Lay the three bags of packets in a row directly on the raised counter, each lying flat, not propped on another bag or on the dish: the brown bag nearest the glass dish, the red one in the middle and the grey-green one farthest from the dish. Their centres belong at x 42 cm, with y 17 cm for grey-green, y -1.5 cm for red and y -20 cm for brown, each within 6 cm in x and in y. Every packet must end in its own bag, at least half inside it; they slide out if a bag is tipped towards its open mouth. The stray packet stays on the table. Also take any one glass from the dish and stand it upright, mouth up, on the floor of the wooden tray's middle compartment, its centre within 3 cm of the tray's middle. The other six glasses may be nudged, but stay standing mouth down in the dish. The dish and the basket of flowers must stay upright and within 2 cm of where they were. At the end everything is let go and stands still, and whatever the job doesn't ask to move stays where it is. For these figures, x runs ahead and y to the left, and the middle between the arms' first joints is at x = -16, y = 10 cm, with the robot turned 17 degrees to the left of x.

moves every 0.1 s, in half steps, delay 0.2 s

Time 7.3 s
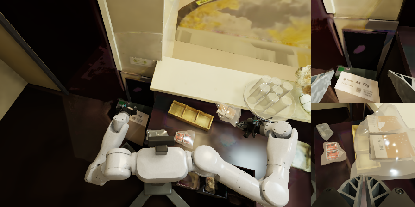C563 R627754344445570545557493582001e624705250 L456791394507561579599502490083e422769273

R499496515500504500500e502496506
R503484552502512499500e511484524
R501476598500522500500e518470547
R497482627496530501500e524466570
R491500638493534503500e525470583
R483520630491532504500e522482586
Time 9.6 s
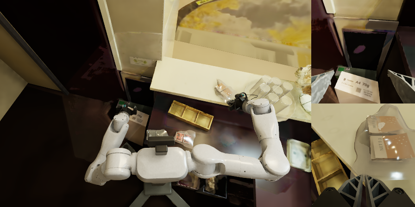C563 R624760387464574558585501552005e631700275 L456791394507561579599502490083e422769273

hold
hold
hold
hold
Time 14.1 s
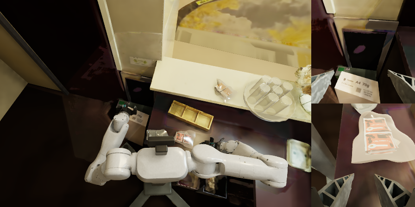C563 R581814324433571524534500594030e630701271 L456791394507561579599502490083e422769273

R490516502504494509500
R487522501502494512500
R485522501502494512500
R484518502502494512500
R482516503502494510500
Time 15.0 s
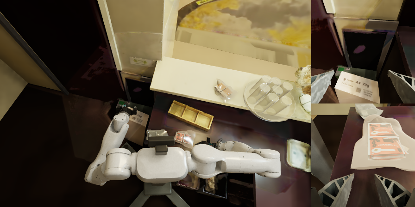C563 R575819325422558521526500596030e632709281 L456791394507561579599502490083e422769273

R475504503
R474502504
R482500503
R492500501498500501471
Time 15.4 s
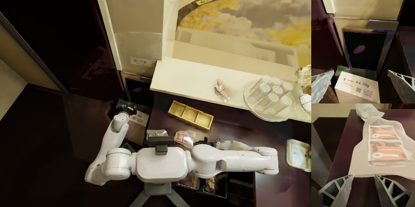C563 R571820326421558522526499597030e632712284 L456791394507561579599502490083e422769273

R496500500498500501471
R496498500500500500484
R496498500
hold
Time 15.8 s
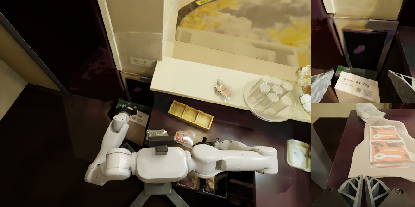C563 R570820326421558521526500597001e632712284 L456791394507561579599502490083e422769273

hold
R500490500
R500480500
R501474502
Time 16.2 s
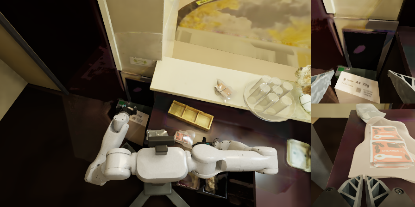C563 R569820326421558521526500597001e632712284 L456791394507561579599502490083e422769273

R501472504
R501472504
R501472502
R501474502
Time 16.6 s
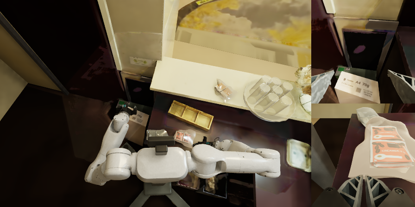C563 R569815326421558521526500597001e632709280 L456791394507561579599502490083e422769273

R501474502
R501484502
R501494502
hold
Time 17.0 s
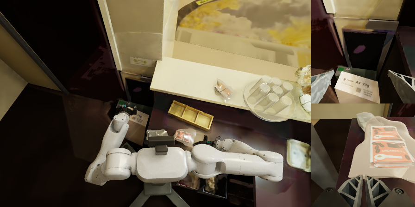C563 R570811326421558521526500597001e631706277 L456791394507561579599502490083e422769273

hold
R502488516502502499500e499498496
R507460557506508498500e499490485
R514416604509514496500e495482470
R517370628513518495500e490476452
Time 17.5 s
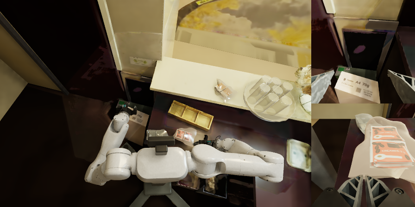C563 R570807330422558523528499596001e631704274 L456791394507561579599502490083e422769273

R512328626516518498500e485474439
R502300600516514503500e481478432
R491296561512510504500e478484431
R484316525508506505500e478490436
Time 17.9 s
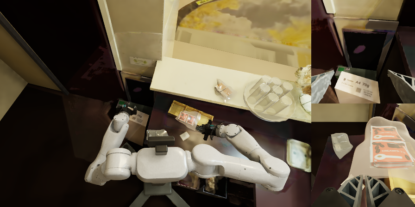C563 R572776354426557536540494592001e629700265 L456791394507561579599502490083e422769273

R481356501508502503500e480496448
R487412494e487498466
R496464495e494500485
R500492500
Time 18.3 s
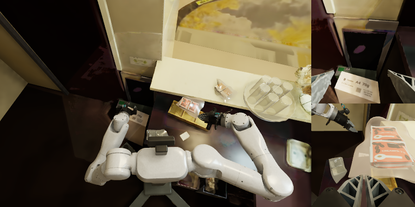C563 R568747356425553540542491590001e625699256 L456791394507561579599502490083e422769273

hold
hold
hold
R503502514499504503500e504500509
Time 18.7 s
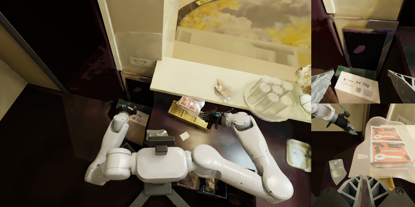C563 R568746356425553540542491590001e625699255 L456791394507561579599502490083e422769273

R510504550499514503500e512500532
R521508595496526501500e523504560
R525516627494534502500e528510584
R524526641493540503500e526520597
R521538635491540504500e521528599
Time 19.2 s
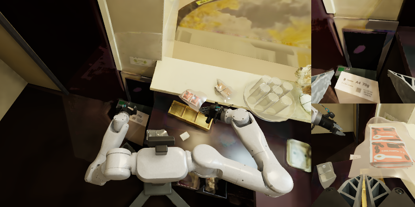C563 R571747369431553550555493583001e627699262 L456791394507561579599502490083e422769273

R517544618491536504500e515534591
R513544589491528504500e508534572
R505532552493516503500e503526546
R500516522496506501500e501512521
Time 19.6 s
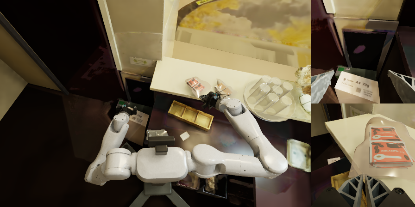C563 R577753395447555565576498565001e631704278 L456791394507561579599502490083e422769273

R500504506
hold
hold
hold
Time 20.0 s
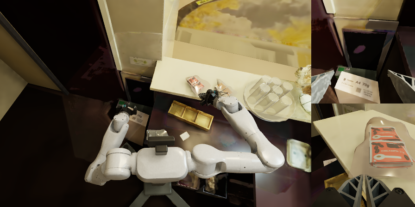C563 R577756399449556566579500561001e632707283 L456791394507561579599502490083e422769273

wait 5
R500508500
R500514500
R500518500
R502520499
R501516497
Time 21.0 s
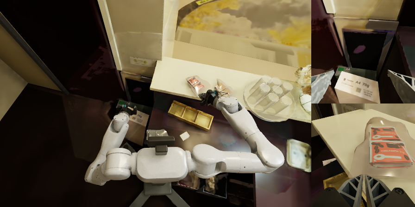C563 R577758400449556566579500561001e632707284 L456791394507561579599502490083e422769273

R501510497
R500504500500500500530
R500502500500500500530
R500502500500500500521
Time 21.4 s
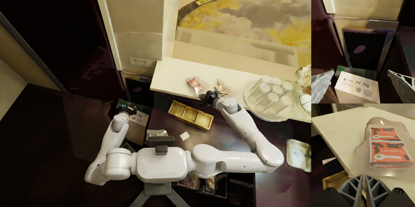C563 R577760399449556566579500561005e632707284 L456791394507561579599502490083e422769273

hold
hold
hold
hold
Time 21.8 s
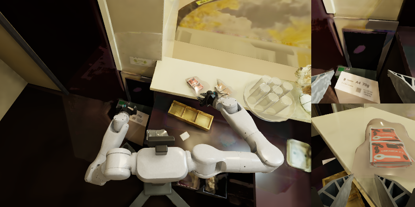C563 R577760399449556566579500561030e632707284 L456791394507561579599502490083e422769273

R505500492
R510498486
R514498480
R511496479
R507498485
R506496487
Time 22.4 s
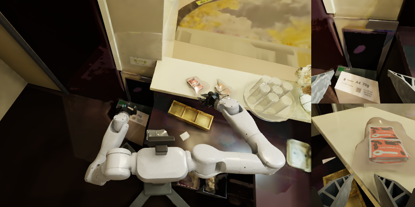C563 R580760397450556566579500561030e632705282 L456791394507561579599502490083e422769273

R505496485
R506496487
R506494487
R504494488
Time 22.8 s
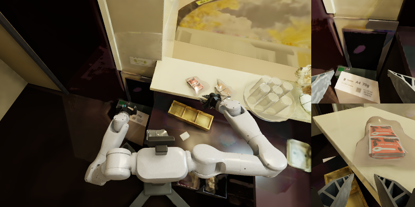C563 R581759395450556566580500561030e631703279 L456791394507561579599502490083e422769273

R504494488
R503494490
R506490487
R507484485
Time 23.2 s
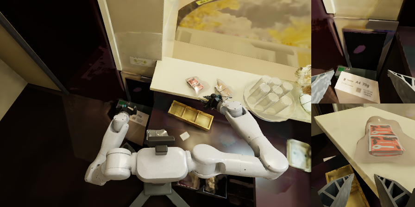C563 R583758393450556566580500561030e631702276 L456791394507561579599502490083e422769273

R508480486
R505478490
R502484495
R499492498
